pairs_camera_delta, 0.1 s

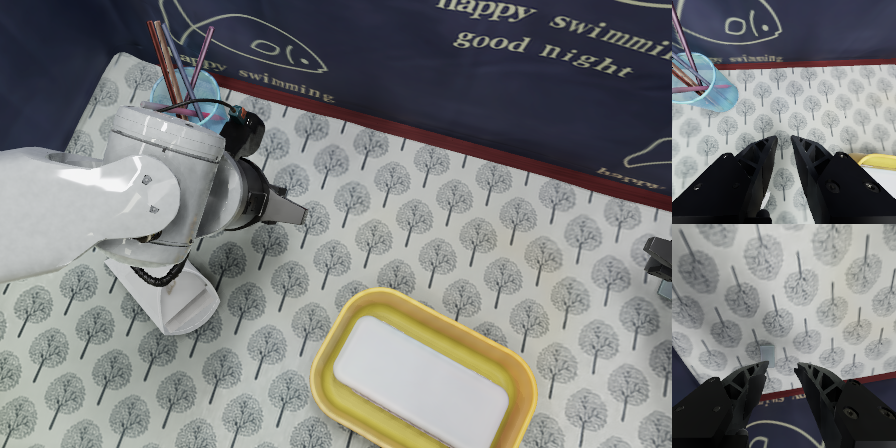R 408 63 698, 6 13 99, -87 -48 12, 38. L -85 -30 666, 18 -2 98, 93 32 -17, 16. Camera 757, -1 -30 -95

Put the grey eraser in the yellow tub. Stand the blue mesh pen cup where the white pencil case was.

R: position x=+30 y=-1 z=+14 rotation rx=+0.8 ry=+2.5 rz=-0.4 grip=+9 | L: position x=-34 y=-55 z=+19 rotation rx=+2.6 ry=-2.8 rz=-1.8 grip=+7
